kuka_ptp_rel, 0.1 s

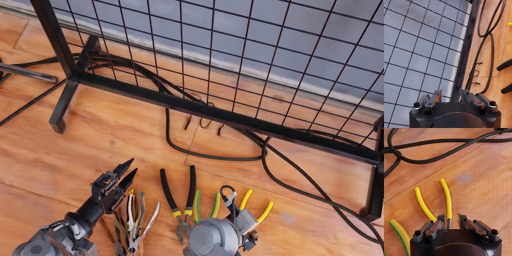R joints -52 87 -13 72 70 4 74, 397 -102 41, 33 -33 -88, -71 -71 0, 24. L joints 74 -52 -6 -84 45 -12 -16, 465 197 205, 86 -44 -25, -36 -19 -91, 34. Camera 122 15 1254, 40 5 -92, 12 -99 0

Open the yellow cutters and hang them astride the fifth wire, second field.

R: PTP_REL {A1 0.17, A2 0.00, A3 0.06, A4 -0.66, A5 0.16, A6 0.07, A7 -0.54}
R: GRIP(23.1)
L: GRIP(32.3)
